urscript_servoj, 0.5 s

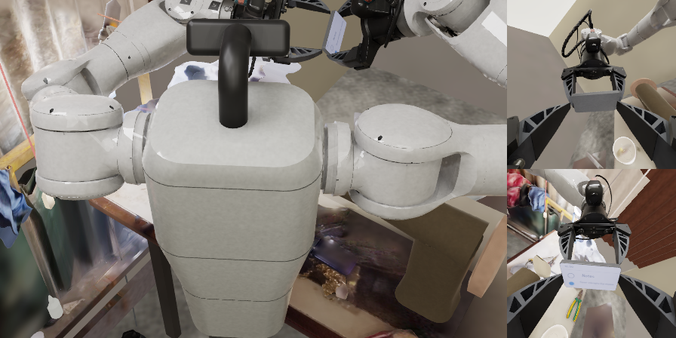R joints -14 -5 24 -120 42 19 46, 423 -159 424, 46 67 -58, 85 -15 50, 83. L joints 29 -64 -28 -75 -47 -22 -59, 431 -123 431, -21 -98 2, -84 17 -52, 89. Camera -574 -55 1093, 69 4 -72, 6 -100 0
servoj([-0.2369, -0.0866, 0.4124, -2.0947, 0.7358, 0.3346, 0.8116]) # right
rq_move(20) # right
servoj([0.4985, -1.1120, -0.4898, -1.3028, -0.8186, -0.3888, -1.0374]) # left
rq_move(3) # left

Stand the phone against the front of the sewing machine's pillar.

servoj([-0.3064, 0.2407, 0.3123, -2.1997, 0.8836, 0.0359, 0.7729]) # right
rq_move(63) # right
rq_move(0) # left
